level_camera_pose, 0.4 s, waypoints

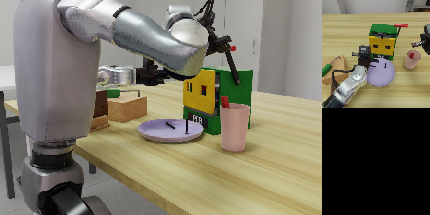R 162 32 793, 77 24 59, -64 33 69, 0. L 35 118 983, 87 1 49, -49 0 87, 0. Camera 291, 0 22 97, 100 0 0
R541508448577524559436533569000 L509530496587501549451500587000

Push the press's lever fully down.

R550500460583526548447516583000
